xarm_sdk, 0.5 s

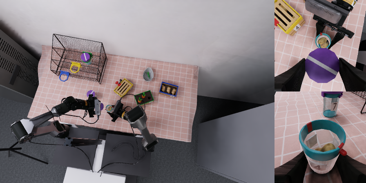R 191 10 22, 25 83 -50, 96 -29 0, 48. L 178 68 153, 17 -40 -90, -97 -23 -8, 59. Camera -6 -209 1212, 29 4 -96, 14 -99 1
right.set_servo_cartesian([191.3, 9.8, 22.1, -179.9, -60.2, 72.8])
right.set_gripper_position(408)
left.set_servo_cartesian([178.2, 67.5, 153.5, -174.7, -25.4, -79.0])
left.set_gripper_position(500)

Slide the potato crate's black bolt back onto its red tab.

right.set_servo_cartesian([191.8, 11.7, 39.5, -184.1, -61.7, 69.7])
right.set_gripper_position(22)
left.set_servo_cartesian([178.0, 63.6, 153.5, -174.8, -25.4, -78.9])
left.set_gripper_position(148)
